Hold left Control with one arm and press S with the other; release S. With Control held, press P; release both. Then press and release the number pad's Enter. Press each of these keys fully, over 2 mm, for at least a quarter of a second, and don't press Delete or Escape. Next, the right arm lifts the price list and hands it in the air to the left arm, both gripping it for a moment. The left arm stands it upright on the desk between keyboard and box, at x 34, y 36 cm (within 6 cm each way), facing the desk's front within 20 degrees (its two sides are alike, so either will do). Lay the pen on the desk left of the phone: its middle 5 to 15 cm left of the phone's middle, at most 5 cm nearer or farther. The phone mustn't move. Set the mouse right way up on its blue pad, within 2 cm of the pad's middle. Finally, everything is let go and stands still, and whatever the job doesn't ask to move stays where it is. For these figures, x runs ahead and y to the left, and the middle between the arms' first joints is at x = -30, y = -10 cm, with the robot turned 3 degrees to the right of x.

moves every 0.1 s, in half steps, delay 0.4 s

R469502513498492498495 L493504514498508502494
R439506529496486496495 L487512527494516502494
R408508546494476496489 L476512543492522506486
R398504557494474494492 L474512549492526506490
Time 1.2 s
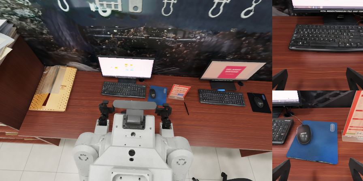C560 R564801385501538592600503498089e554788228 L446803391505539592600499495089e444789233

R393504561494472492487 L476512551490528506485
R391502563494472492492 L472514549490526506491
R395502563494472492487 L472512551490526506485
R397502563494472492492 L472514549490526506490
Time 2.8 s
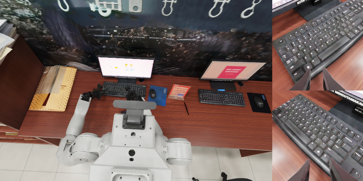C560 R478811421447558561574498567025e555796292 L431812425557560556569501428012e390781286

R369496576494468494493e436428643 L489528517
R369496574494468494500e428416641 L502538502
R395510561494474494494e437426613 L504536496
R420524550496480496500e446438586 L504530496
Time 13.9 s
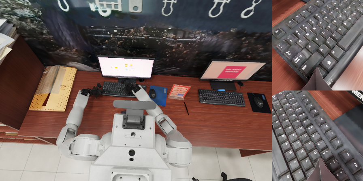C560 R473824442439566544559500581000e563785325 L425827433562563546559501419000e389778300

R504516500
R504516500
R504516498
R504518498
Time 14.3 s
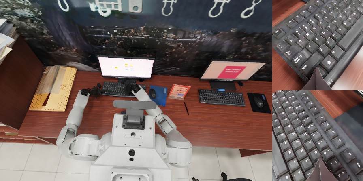C560 R473825442439566544558500581000e563785325 L425827433562563546559501419000e389778300

R500500500500500500500
hold
hold
R502504500
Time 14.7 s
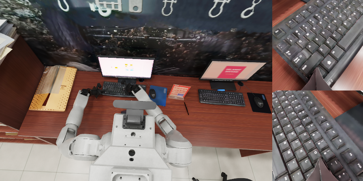C560 R473826442438565544558500581000e562785325 L425827433562563546559501419000e389778300

R502506500
R502508500
R500504500
R500504500
R500504500
R502504500
R502504500
R502504500
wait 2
R508474498500506500500
R516442495498512498500
R555442484498520498500 L500478498
R595454478500524498500 L500454498
R627486468498524496500 L497432488
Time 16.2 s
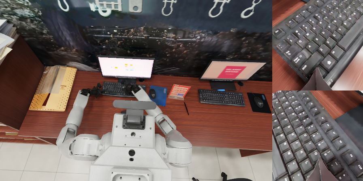C560 R473826441439566544559500581000e563785324 L425827433562563546559501419000e389778300

R632510458496522494500 L497412486
R628506458498522496500 L493418482
R624496460498522498500 L497434478
R616494463498520498500 L501452474
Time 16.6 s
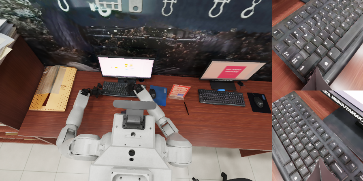C560 R487815438446567551569501572000e569788316 L426824431561565545560500420000e387778299

R611498465498520496500 L501460476
R589500470498516496500 L501472486
R571502475498514498500e536498460 L502482496
R543512484500508498500e531496477 L500486500
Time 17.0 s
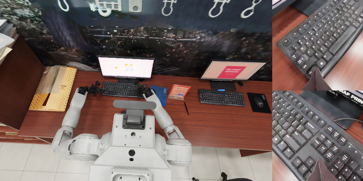C560 R508816432454569556578501562000e578791304 L425812429561565546560501420000e383776295

R528520493 L500486502
R514522499 L500486502
R506520502 L498486502
R502510502 L498490500
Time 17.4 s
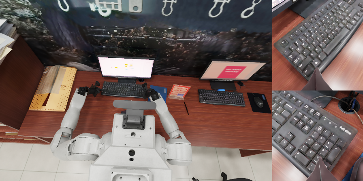C560 R525818426461571558584502554000e585792295 L426809426561565546560501420000e382775293

R504500504 L500494500
R504492504
R504492504
R502494502
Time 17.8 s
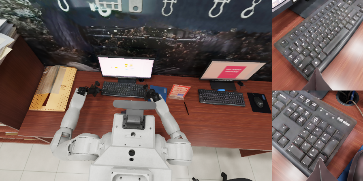C560 R526822426462572558585502553000e587791293 L425809426561564546560500420000e381775293

R500496502
hold
hold
hold
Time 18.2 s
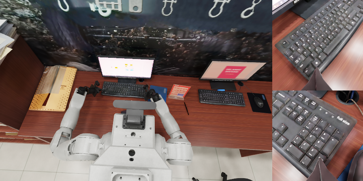C560 R527822426462571559585501553000e587791293 L425808426562564546560500420000e381775293

R500506500
R500512500
R500512500
R500516500
R498518498
R498514498
R498512498e514494503
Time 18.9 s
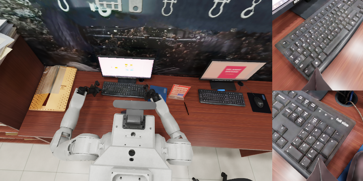C560 R527823426462571560585500553000e587792293 L425808426562564546560500420000e381775293

R498512500e516494505
R502512500
R510506506
R506508504
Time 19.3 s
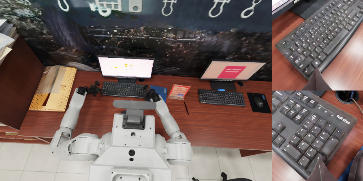C560 R527825426462571560585500553000e587792293 L425808426562564546560500420000e381775293

R504512504
R504512502e514494507
R500500500
R500500500500500500500
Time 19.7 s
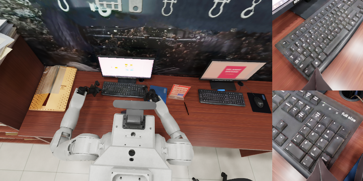C560 R526827425462571559584501553000e589791293 L425808426562564546560500420000e381775293

hold
hold
R500504500
R500506500
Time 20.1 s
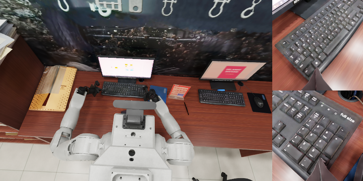C560 R526827426462570560585500553000e590790294 L425808426562564546560500420000e381775293

R500504500
R500504500
hold
R500504500
R500506500
R500508500
R502508500
R500506498
R500506498
R500506498
R500506498
R500506498
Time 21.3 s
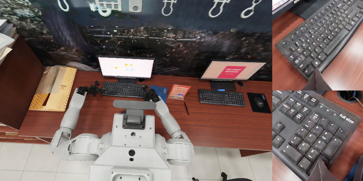C560 R526827426462569561585500553000e591790294 L425808426562564546560500420000e381775293

R500506498
R500504498
R500504498
R500506498
R504470498498494498514
R508436496498488496507
R530398491496480496508
R550370496500476498500
R576368495502476494507
R588376490502478492505e633408530
R585380480500476494509e635394524
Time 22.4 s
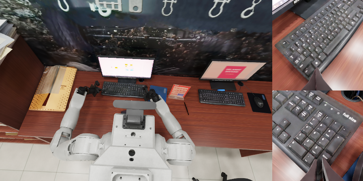C560 R526822424460572556582501558007e595788295 L425808426562564546560500420000e381775293

R587374472498472494506e637378522
R603362471498470492509e641360518
R617354473498470492506e641342512
R637362476498466492510e638328502
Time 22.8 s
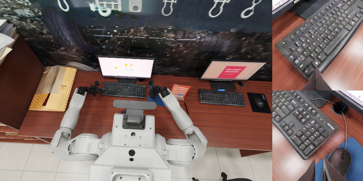C560 R539800422453574549572500569015e616774301 L425808426562564546560500420000e381775293

R655370477498462490507e632320492
R679394484496462490509e617326483
R702412489496462490506e601338478
R722434498495462488509e581360474
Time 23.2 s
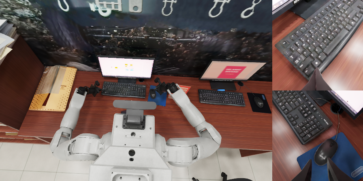C560 R550786419450576542564500577025e631760303 L425808426562564546560500420000e381775293

R728450502495464488506e561386479
R720464506497470488509e539418486
R689472512500478490506
R640484508498478494509
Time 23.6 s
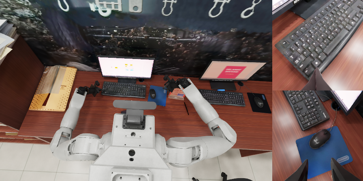C560 R569775417444577531549500587036e644742302 L425808426562564546560500420000e381775293

R618494503496476496506
R602498505498480496507
R588498508500482496505
R544514506500490498500
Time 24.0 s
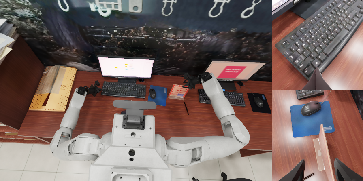C560 R611770418445582516528500596048e651727301 L425808426562564546560500420000e381775293

R508532506
R488538501
R488536499
R492518498
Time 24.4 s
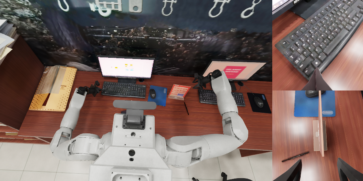C560 R630771419446583510518500598055e650727305 L425808426562564546560500420000e381775293

R496504500
hold
R498496500
R498496500
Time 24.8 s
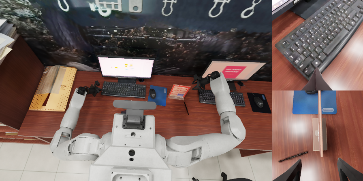C560 R628778419445583508517501599055e649729306 L425808426562564546560500420000e381775293

R498496500
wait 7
R484516507500498502487
R469530515500496502487
R461538516500496502483
R462542512498498502491
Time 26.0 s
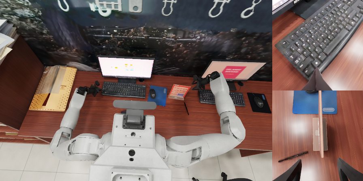C560 R628778419445583509517501599055e648730307 L425808426562564546560500420000e381775293

R476530507498500500490
R486526503500502500495
R494516500500502500471
R500510498498500500474
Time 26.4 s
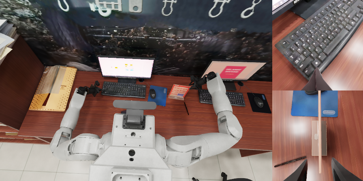C560 R621784421444583507514501599031e647732309 L425808426562564546560500420000e381775293

R500502500498500500488
hold
hold
hold
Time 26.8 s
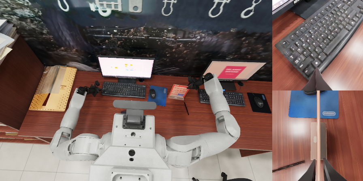C560 R620787422444583508515500599005e645734309 L425808426562564546560500420000e381775293

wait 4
R494466496 L512488497500506500514
R486430493500498500496 L524476491500510500507
R451404488502494500496 L535464486500514500509
R428388493504494502496 L542454488502516502500
R392420493504492502496 L547450486502520502509
R371460490504492502496 L551448484500520502507
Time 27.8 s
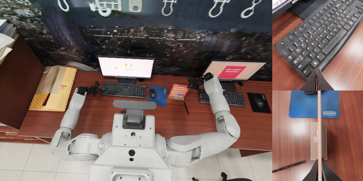C560 R618784420445583505514503599005e646733309 L428807425563564543557499418008e381774294

R357488490502492502496 L549446486500520504511
R355500488502492502496 L551444486500520504508
R355498490502494502496 L549442486502520504512
R357492490502494502496 L549442486502520502508
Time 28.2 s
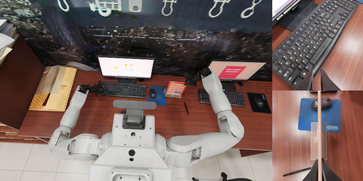C560 R604769419445584505511502599005e647730309 L436799422568564536547500412013e379772296

R358490494504494502496 L549446486500520502512
R356488496504494504496 L551446486500520502508
R356486494504492504496 L550444488502520504512
R356486492504492504496 L550444488502520504508
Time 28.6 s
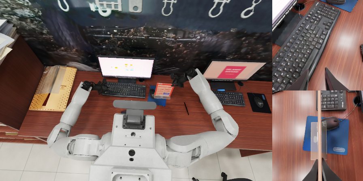C560 R574771416445584501507503600005e642736315 L448788417572565524532500405028e377769302

R356486494504494502496 L544450490502518502510
R356486494504494502496 L538454492502516502506
R358484494504494504496 L532464493502512502507
R362482494504492504496 L528468493502510502505
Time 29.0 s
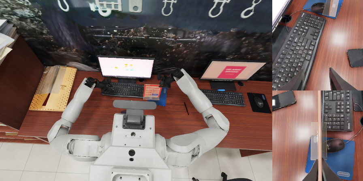C560 R547771414445584499503503600005e633743323 L459778413573567513518499402042e377766309

R386484495504494504496 L524474495500508502506
R406484498504496504496 L522478495500508502500
R434486501 L518480497502508500500
R450490502 L516482497502506500500
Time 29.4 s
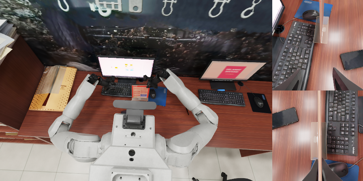C560 R524772412445584497500503600005e623748332 L464772411574567507509500400049e377764314

R472490503 L510492498
R488490505 L506496498
R498490506
R502492506
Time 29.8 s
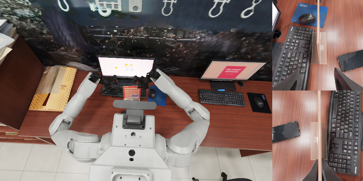C560 R508771410445583496497503600005e614751339 L468768410574568503504500400053e378763318

R502492506
R502492506
R502494504
R500494504
